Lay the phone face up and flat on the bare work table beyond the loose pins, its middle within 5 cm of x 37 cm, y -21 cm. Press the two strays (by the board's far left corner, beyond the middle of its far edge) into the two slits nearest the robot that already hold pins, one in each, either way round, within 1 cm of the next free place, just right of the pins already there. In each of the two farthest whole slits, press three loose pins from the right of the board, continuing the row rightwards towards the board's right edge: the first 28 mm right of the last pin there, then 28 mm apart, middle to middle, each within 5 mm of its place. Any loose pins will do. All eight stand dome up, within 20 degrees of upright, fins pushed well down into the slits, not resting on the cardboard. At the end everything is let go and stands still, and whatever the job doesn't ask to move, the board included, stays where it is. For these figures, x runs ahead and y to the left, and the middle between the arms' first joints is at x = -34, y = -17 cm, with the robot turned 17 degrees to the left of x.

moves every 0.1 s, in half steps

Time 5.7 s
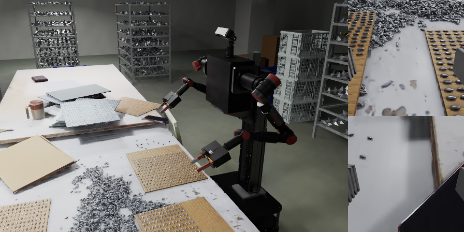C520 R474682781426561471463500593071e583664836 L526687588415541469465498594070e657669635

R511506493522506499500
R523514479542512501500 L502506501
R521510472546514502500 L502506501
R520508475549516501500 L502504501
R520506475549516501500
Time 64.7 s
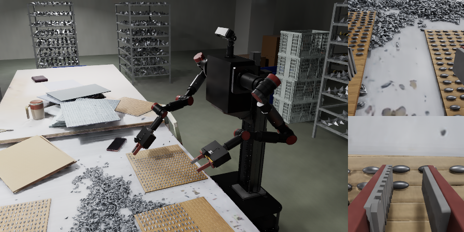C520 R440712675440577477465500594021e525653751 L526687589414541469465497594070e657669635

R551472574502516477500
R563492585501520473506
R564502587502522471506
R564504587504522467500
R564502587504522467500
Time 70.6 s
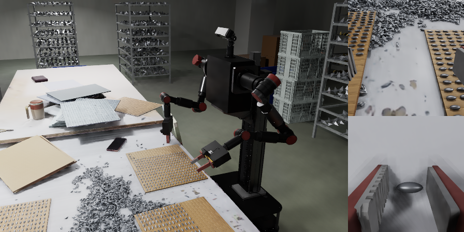C520 R491721734503600501519499598027e548668764 L526687589414541469465497594070e657669635

hold
hold
R500500500500500500488
R499500502500500500488
R500500500500500500494
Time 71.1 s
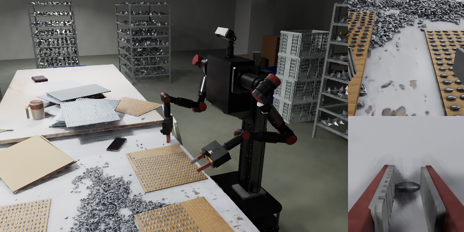C520 R491721734503600501519499598018e548668764 L526687589414541469465497594070e657669635

hold
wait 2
R488474491500498504500
R479448482499494508500
R449454453498486518500
R424474434497482526500
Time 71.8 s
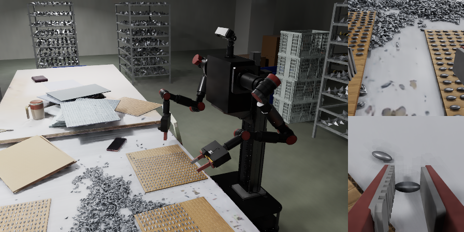C520 R484714727494600499512502599018e544666761 L526687589414541469465497594070e657669635

R414484426496478533500
R415488424496476535500
R417490425495474537500
R416490426497472537500
R415490424497474537500
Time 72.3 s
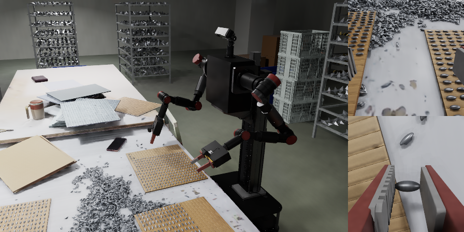C520 R462711707463592491487505599018e538664759 L526687589414541469465497594070e657669635

R415490424495474537500
R414490426496474535500
R416490426496476535500
R420498423497480531500
R426510424497482525500
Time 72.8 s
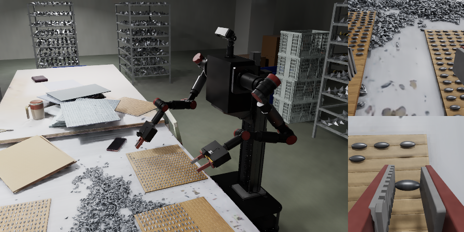C520 R440710686441577477465501594018e529662759 L526687589414541469465497594070e657669635

R458526442499490515500
R487540461
R495526483
R498502493
hold
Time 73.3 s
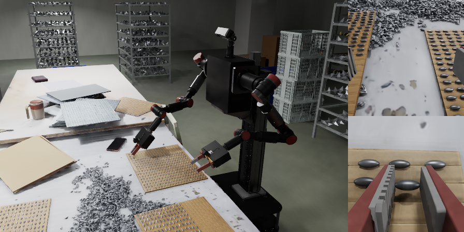C520 R436716680439575475462500593018e524657756 L526687589414541469465497594070e657669635

hold
hold
R498504495
R496506492
R496506492
R496506492
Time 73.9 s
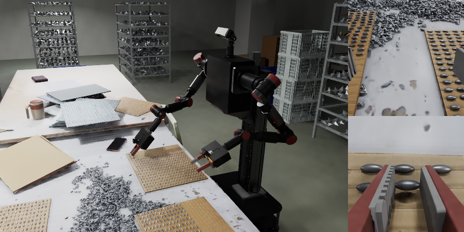C520 R435717679438575475462500593018e523656755 L526687589414541469465497594070e657669635

R498506493
R498506495
R499506497
R500504500
hold
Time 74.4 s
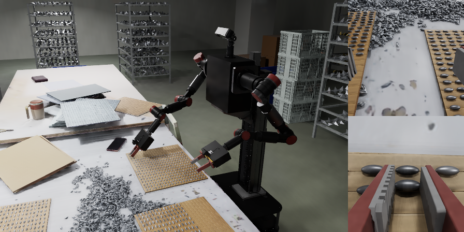C520 R435718678438575475462500593018e522655754 L526687589414541469465497594070e657669635

hold
hold
hold
R500498500
R500496500
R502498501
R506500502
R504502501
hold
R500502500
R500502500
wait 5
R500498500
R502498501
hold
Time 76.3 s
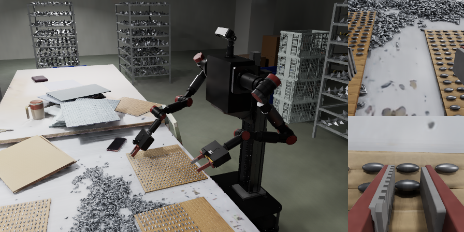C520 R436718678438575475463500593018e523656755 L526687589414541469465497594070e657669635

R502502501
hold
R500502500
hold
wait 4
R502500501500500500504
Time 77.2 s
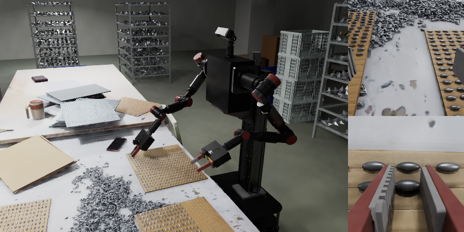C520 R436718678438575475462500593018e523656755 L526687589414541469465497594070e657669635

hold
hold
hold
hold
hold
R498474510500502496500
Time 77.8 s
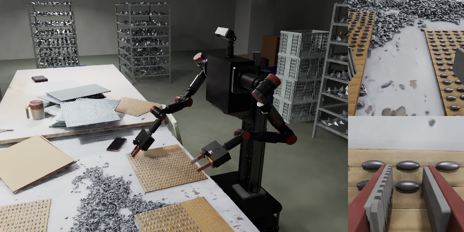C520 R436718678439575475462500593021e522656755 L526687589414541469465497594070e657669635

R496446522501506492500
R491454559502512482500
R488472591506516472500
R485490610506522466506
R485496610507522464506
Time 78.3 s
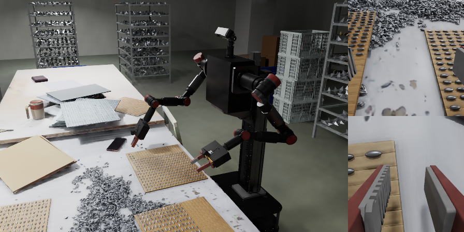C520 R434710698455588487476502597026e517655758 L526687589414541469465497594070e657669635

R483498611508522462500
R483496609508524462500
R483496609507522464500
R481496608506522466500
R489508605505520470500
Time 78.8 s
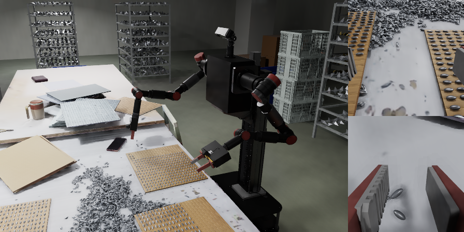C520 R430710727484599499497501600027e502648764 L526687589414541469465497594070e657669635

R496520597505516474500
R512536555503508486500
R522546516
R519532501
R506510500
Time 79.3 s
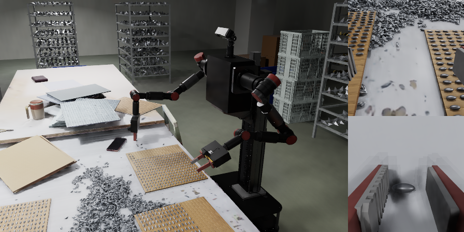C520 R434718738494600501503499600027e500650770 L526687589414541469465497594070e657669635

hold
hold
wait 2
R503502499500504500500
R503504499500508500500
R505504498500508500500
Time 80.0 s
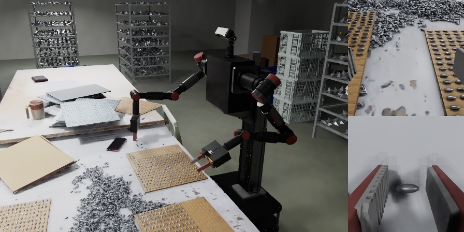C520 R434718737493600501506500600027e500650769 L526687589414541469465497594070e657669635

R504506500500508500500
R503504499
R503504499
R503506499500502500500
R503504499
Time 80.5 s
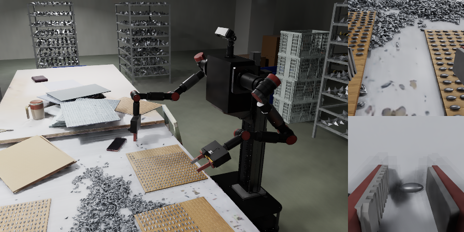C520 R434719736493600501509500600027e501650769 L526687589414541469465497594070e657669635

R502502501
R502504501
R502504501
R502504501
R502504501
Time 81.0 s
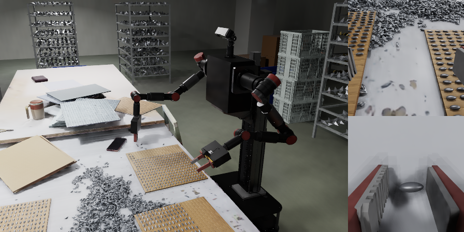C520 R435720736493600501509500600027e501651769 L526687589414541469465497594070e657669635

R503504499
R503504499
hold
R502502501
R502504501
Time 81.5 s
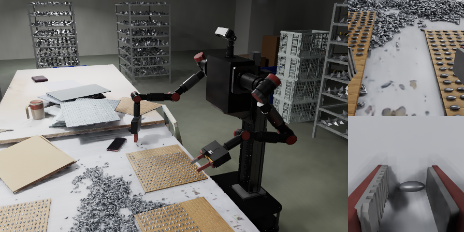C520 R435721736493600501509500600027e502651769 L526687589414541469465497594070e657669635

R502504501
R500500500
R500500500
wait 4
R500498500500500500488
R500498500500500500488
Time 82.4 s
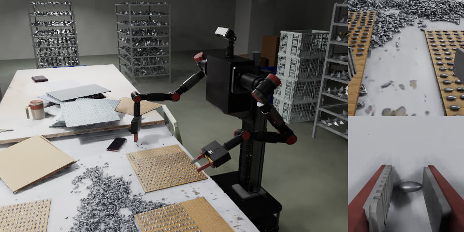C520 R435721736493600501509500600020e502651769 L526687589414541469465497594070e657669635

R500500500500500500494
hold
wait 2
R499474485500496506500
R500446472497492514500
R499454434493482530500
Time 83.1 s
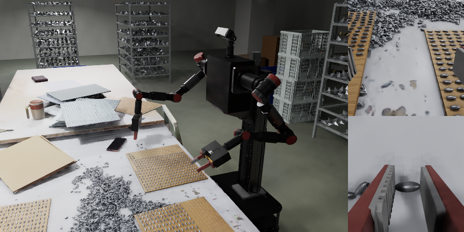C520 R434714732484599499505502600018e506653767 L526687589414541469465497594070e657669635

R499474406494474540500
R503486399494470545500
R501488404493470547500
R501492404493470547500
R502490403492470546500
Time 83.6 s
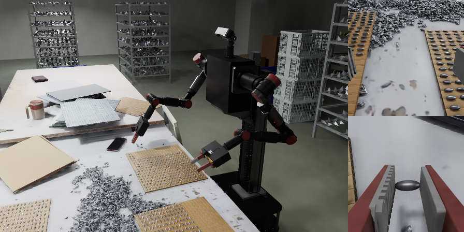C520 R434710706447584484477504597018e523662764 L526687589414541469465497594070e657669635

R501498398492472544500
R501508394494474540500
R501528423498484523500
R500546455500496506500
R497526480
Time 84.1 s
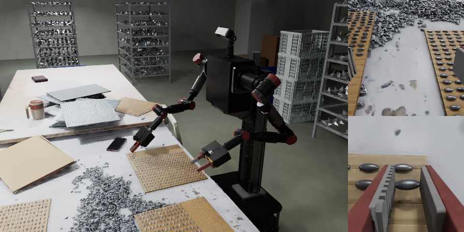C520 R434716687433569473462500593018e528664763 L526687589414541469465497594070e657669635

R500504496
hold
hold
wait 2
R500504496
R499506491
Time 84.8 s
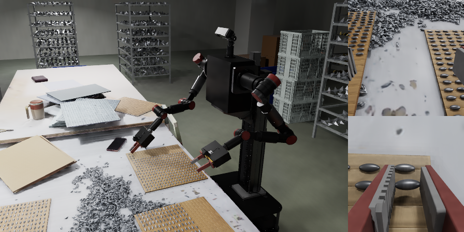C520 R433716686433569473462500593018e527663762 L526687589414541469465497594070e657669635

R499506491
R498506493
R498506495
R500506496
R501504498
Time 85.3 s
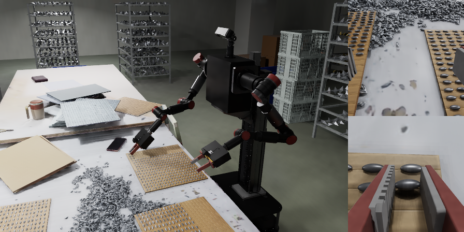C520 R433718684433569473462500593018e527662761 L526687589414541469465497594070e657669635

R500504500
hold
hold
hold
hold
R500500500500500500504 L472508496501500496460
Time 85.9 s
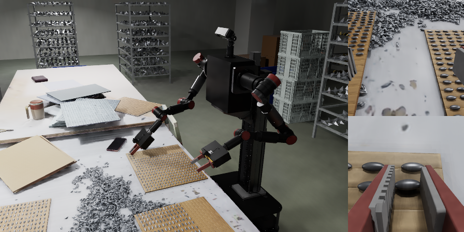C520 R433718684433569473462500593018e527663761 L525688588415542469465498593066e654670633

L445514493503500492460
R504472512 L421516488506498483465
R506442524 L407520487509498476477
R520446556501506492500 L397516485513498471489
R533462589504512482500 L397518483514498467495
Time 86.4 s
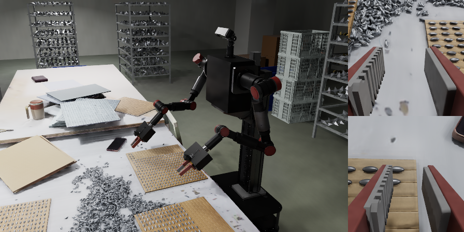C520 R436708692435572475465500594021e530665764 L504695586427563472463497593028e621678621

R538476604506516479500 L397514483512498466500
R540484606505518476500 L399516486513496464500
R540488606505518474500 L399514486513496464500
R538486606505518474500 L399512486515498465500
R538484606505520474500 L399512486514498467500
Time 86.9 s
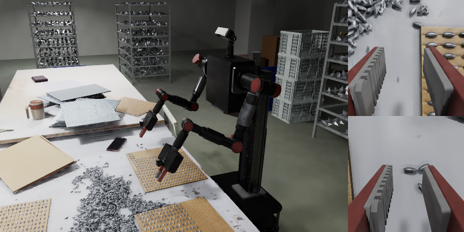C520 R446703720450586489481502598021e534669768 L479702582454587481460499592027e578666609

R540484606507520475500 L399514486512498468500
R538484604506516477500 L412528489510498474500
R538484606504516478500 L422536492509498480500
R530486586503512486500 L463544497506498489500
R523490564503506492500 L493536502
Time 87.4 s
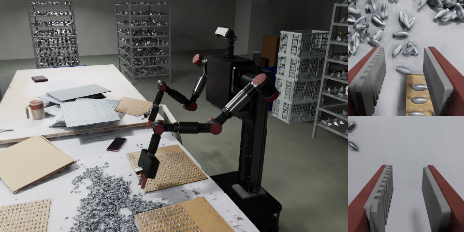C520 R456699745465594498495500600021e532670772 L461711580471595487459500591027e552642606

R514496533 L501524503
R503500510 L504512501
hold
hold
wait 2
L500504500
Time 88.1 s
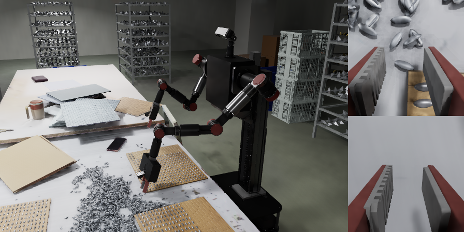C520 R456698748465594499496500600021e532670774 L463716580472595487458500591027e553643606

L500508500
L500510500
L500510500
L500508500
L500506500
